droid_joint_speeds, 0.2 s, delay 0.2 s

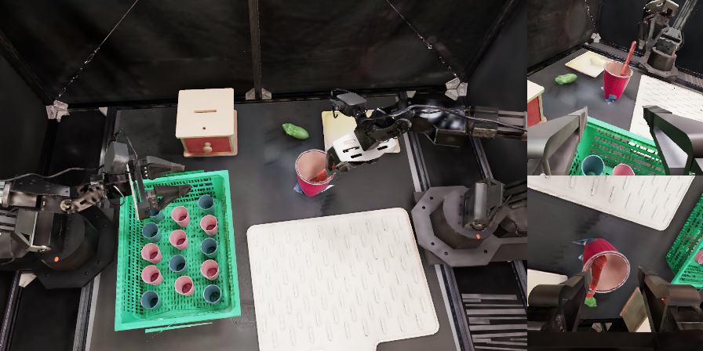R joints -19 -23 34 5 56 47, 88 -168 191, 5 38 -92, -40 85 33, 53. L joints 4 -43 73 -35 -21 17, 74 168 216, 26 -93 -25, -92 -32 23, 53. Camera -305 1 968, 45 0 -90, -5 -100 -2

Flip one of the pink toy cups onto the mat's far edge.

[0.00, 0.00, 0.00, 0.00, 0.00, 0.00, 0.00, 0.04, -0.24, 0.05, 0.19, 0.53, 0.30, 0.00]
